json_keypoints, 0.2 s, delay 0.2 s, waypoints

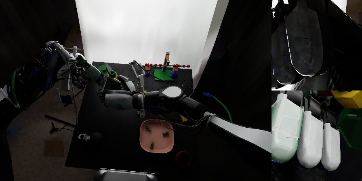R 507 88 168, 69 36 -63, 45 -89 -1, 26, tips 38 97 70, 40 46 75, 24 75 5, 40 72 -8, 55 71 -20. L 487 123 191, 13 -82 -56, 62 50 -60, 13, tips 19 -91 78, 18 -51 80, 14 -73 18, 31 -74 7, 48 -74 -3. Camera 138 -16 740, 51 3 -86, 7 -100 1
{"right": {"points": [424.2, 45.3, 242.9, 497.1, 108.7, 168.2, 517.6, 67.9, 167.5], "thumb": [38.5, 97.1, 69.7], "index": [39.6, 45.9, 74.6], "middle": [24.1, 74.7, 5.4], "ring": [39.9, 72.2, -7.8], "little": [55.2, 70.5, -19.6]}, "left": {"points": [471.3, 221.1, 258.0, 497.4, 131.0, 181.3, 476.5, 114.2, 201.2], "thumb": [19.4, -90.8, 78.3], "index": [17.7, -50.7, 80.2], "middle": [14.3, -73.2, 17.7], "ring": [30.8, -73.5, 7.3], "little": [47.8, -73.7, -2.9]}}

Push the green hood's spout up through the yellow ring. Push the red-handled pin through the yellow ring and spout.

{"right": {"points": [430.6, 38.8, 241.0, 508.2, 91.4, 165.5, 517.3, 73.6, 165.0], "thumb": [38.5, 97.1, 69.6], "index": [39.6, 45.8, 74.7]}, "left": {"points": [467.3, 228.5, 256.0, 488.6, 135.0, 183.1, 476.1, 125.0, 195.1], "thumb": [19.4, -91.0, 78.4], "index": [17.7, -50.6, 80.3]}}
